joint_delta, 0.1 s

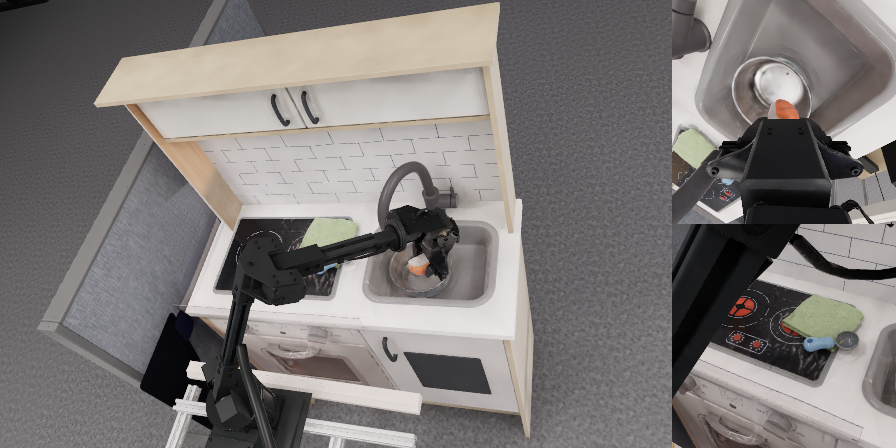R joints -47 37 -11 19 74 -3, 306 -252 50, 10 34 -94, -75 -59 -29, 31. Camera -183 -507 896, 51 41 -76, 25 -91 -32

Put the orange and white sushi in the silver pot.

R531548464515486521469
